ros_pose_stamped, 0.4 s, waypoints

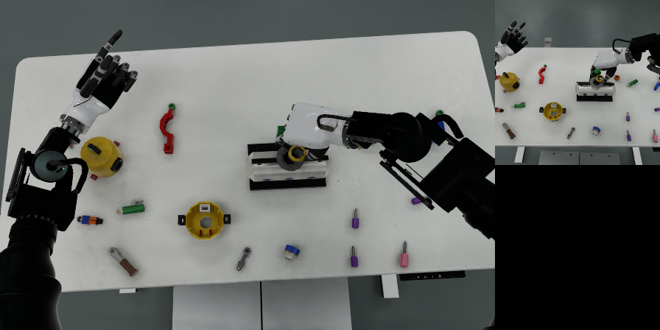R 445 -74 127, -29 18 -94, 51 86 1, 35, tips -42 123 189, -44 176 205, -49 122 151, -69 128 142, -89 134 133. L 608 266 259, 52 -45 73, 83 6 -55, 103, tips 35 64 194, 36 194 203, 44 111 155, 65 115 148, 87 119 142. Camera 158 27 959, 30 0 -95, 0 -100 0
right_pose: {position: {x: 0.4450, y: -0.0742, z: 0.1272}, orientation: {x: -0.261, y: -0.950, z: -0.049, w: 0.167}}
right_gripper: {position: 0.0345}
right_thumb: {thumb_x: -0.0420, thumb_y: 0.1226, thumb_z: 0.1885}
right_index: {index_x: -0.0442, index_y: 0.1756, index_z: 0.2050}
right_middle: {middle_x: -0.0492, middle_y: 0.1218, middle_z: 0.1514}
right_ring: {ring_x: -0.0689, ring_y: 0.1280, ring_z: 0.1416}
right_little: {little_x: -0.0887, little_y: 0.1344, little_z: 0.1328}
left_pose: {position: {x: 0.6084, y: 0.2663, z: 0.2591}, orientation: {x: -0.041, y: 0.365, z: -0.683, w: 0.631}}
left_gripper: {position: 0.1030}
left_thumb: {thumb_x: 0.0351, thumb_y: 0.0641, thumb_z: 0.1939}
left_index: {index_x: 0.0363, index_y: 0.1938, index_z: 0.2032}
left_middle: {middle_x: 0.0438, middle_y: 0.1114, middle_z: 0.1549}
left_ring: {ring_x: 0.0655, ring_y: 0.1153, ring_z: 0.1484}
left_little: {little_x: 0.0870, little_y: 0.1186, little_z: 0.1422}

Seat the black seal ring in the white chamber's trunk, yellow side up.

right_pose: {position: {x: 0.4455, y: -0.0685, z: 0.1245}, orientation: {x: -0.252, y: -0.952, z: -0.044, w: 0.167}}
right_gripper: {position: 0.0000}
right_thumb: {thumb_x: -0.0420, thumb_y: 0.1224, thumb_z: 0.1886}
